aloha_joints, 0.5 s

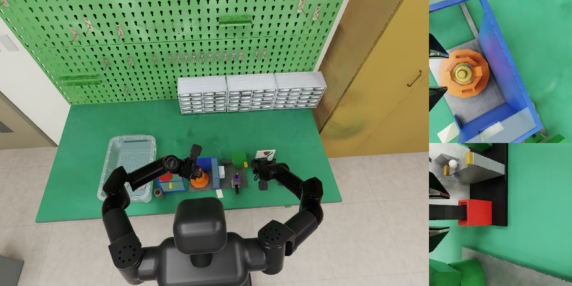R joints -55 -54 85 -78 83 -20 26, 573 -340 79, 63 -1 -78, 2 100 0, 34. L joints -73 29 -89 -88 127 46 56, 482 33 169, 30 -13 -94, -42 -91 0, 34. Camera -109 -39 1425, 53 -3 -85, -8 -100 -1
[-1.266, 0.509, -1.553, -1.537, 2.220, 0.808, 0.975, 0.32, -0.967, -0.935, 1.491, -1.355, 1.445, -0.353, 0.451, 0.32]

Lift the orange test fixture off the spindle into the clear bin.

[-1.168, 0.477, -1.563, -1.525, 2.221, 0.635, 1.064, 0.32, -0.967, -0.935, 1.491, -1.355, 1.445, -0.353, 0.451, 0.32]
